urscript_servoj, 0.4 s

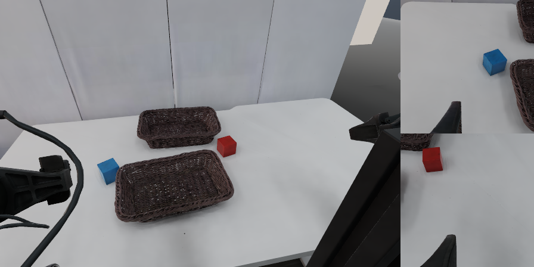R joints 9 13 -32 -3 61 4, 133 -295 276, 76 11 -64, 11 -99 -3, 99. L joints 4 1 -29 -3 61 1, 116 303 296, 88 2 -48, 4 -100 2, 99. Camera -146 114 517, 80 -18 -58, -21 -98 0
servoj([0.1611, 0.2311, -0.5631, -0.0602, 1.0721, 0.0655]) # right
rq_move(0) # right
servoj([0.0690, 0.0142, -0.5021, -0.0547, 1.0580, 0.0171]) # left
rq_move(0) # left

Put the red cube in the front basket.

servoj([0.2779, 0.7458, -0.7494, -0.0849, 1.0764, 0.1300]) # right
